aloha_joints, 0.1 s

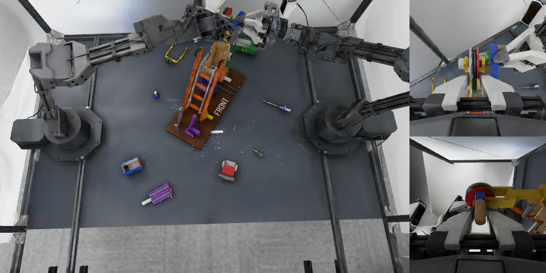R joints -49 -16 47 -48 -44 129, 225 -114 312, 29 96 2, 2 1 -100, 20. L joints 12 20 -30 40 69 -53, 220 -58 320, 64 -37 -68, -52 -85 -3, 16. Camera -319 -13 968, 30 1 -95, -2 -100 -1
[0.203, 0.357, -0.518, 0.691, 1.199, -0.917, 0.26, -0.859, -0.280, 0.814, -0.834, -0.767, 2.244, 0.32]

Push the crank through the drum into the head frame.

[0.198, 0.356, -0.512, 0.690, 1.188, -0.915, 0.00, -0.853, -0.266, 0.797, -0.841, -0.755, 2.252, 0.00]
